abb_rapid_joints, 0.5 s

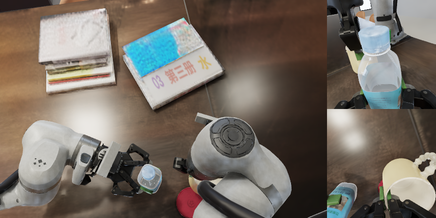R joints 33 -22 15 -170 16 152 54, 233 -63 110, 2 7 -100, -32 -94 -7, 6. L joints -95 -73 116 -159 11 138 113, 229 48 104, -44 -86 -25, -89 46 0, 57. Camera 115 36 848, 39 -5 -92, -13 -99 0
T_ROB_R: MoveAbsJ [33.2,-21.9,15.2,-169.9,15.7,151.8,54.4], vmax, fine, tool0;
T_ROB_R: g_MoveTo 6.2;
T_ROB_L: MoveAbsJ [-95.1,-72.7,115.9,-158.5,11.5,138.0,113.3], vmax, fine, tool0;
T_ROB_L: g_MoveTo 56.5;

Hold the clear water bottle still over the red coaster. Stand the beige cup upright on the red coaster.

T_ROB_R: MoveAbsJ [31.5,-23.1,25.1,-170.1,19.2,152.1,79.6], vmax, fine, tool0;
T_ROB_R: g_MoveTo 0.0;
T_ROB_L: MoveAbsJ [-93.0,-71.0,117.1,-162.2,13.2,138.3,114.3], vmax, fine, tool0;
T_ROB_L: g_MoveTo 16.7;
